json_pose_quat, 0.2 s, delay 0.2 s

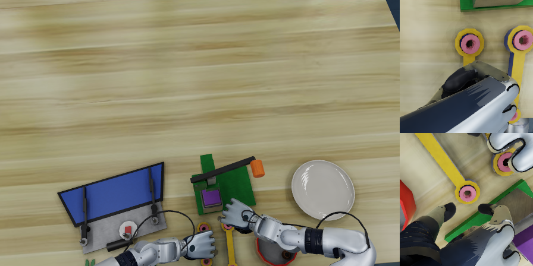R 238 -31 67, 5 6 -100, 55 84 7, 26, tips 12 75 135, 13 114 134, -1 78 86, -15 79 84, -29 84 78. L 177 50 30, 12 -5 -99, 4 -100 5, 32, tips -6 76 134, -9 122 133, 4 82 83, 18 84 81, 32 88 73. Camera 71 45 1030, 43 0 -90, -5 -100 -2
{"right": {"position": [0.238, -0.031, 0.067], "rotation": [0.015, 0.285, 0.958, 0.034], "gripper": 0.026, "thumb": [0.012, 0.075, 0.135], "index": [0.013, 0.114, 0.134], "middle": [-0.001, 0.078, 0.086], "ring": [-0.015, 0.079, 0.084], "little": [-0.029, 0.084, 0.078]}, "left": {"position": [0.177, 0.050, 0.030], "rotation": [0.026, 0.998, 0.024, 0.060], "gripper": 0.032, "thumb": [-0.006, 0.076, 0.134], "index": [-0.009, 0.122, 0.133], "middle": [0.004, 0.082, 0.083], "ring": [0.018, 0.084, 0.081], "little": [0.032, 0.088, 0.073]}}

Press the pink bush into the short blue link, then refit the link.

{"right": {"position": [0.242, -0.021, 0.120], "rotation": [-0.136, 0.345, 0.924, 0.092], "gripper": 0.030, "index": [0.013, 0.113, 0.134]}, "left": {"position": [0.176, 0.046, 0.032], "rotation": [0.031, 0.998, 0.019, 0.060]}}
